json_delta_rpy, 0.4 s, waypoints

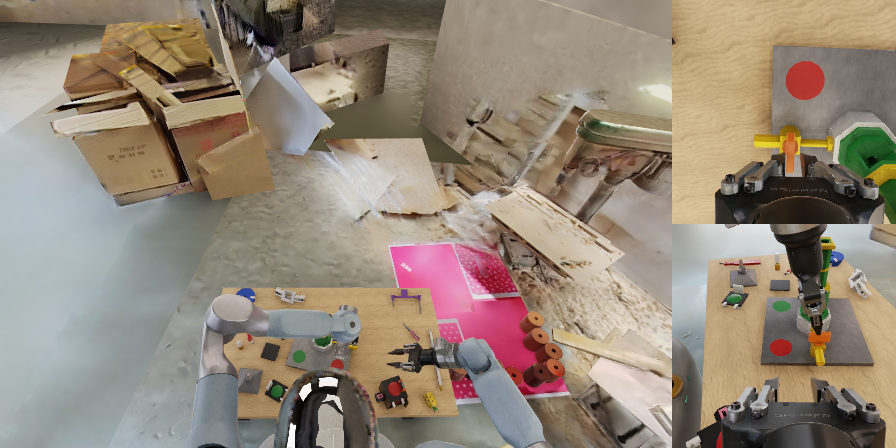R 381 -219 504, 21 74 -64, 97 -25 2, 35. L 472 -71 433, 25 -6 -97, 22 98 0, 18. Camera -59 1 1676, 68 -3 -74, -1 -100 2

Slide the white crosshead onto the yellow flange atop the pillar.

{"right": {"position": {"x": -73.3, "y": -16.9, "z": 92.3}, "rotation": {"roll": 22.0, "pitch": -8.5, "yaw": -6.7}, "grip": 0.35}, "left": {"position": {"x": -63.9, "y": 71.6, "z": 85.3}, "rotation": {"roll": -15.4, "pitch": 1.2, "yaw": 14.6}, "grip": 0.42}}
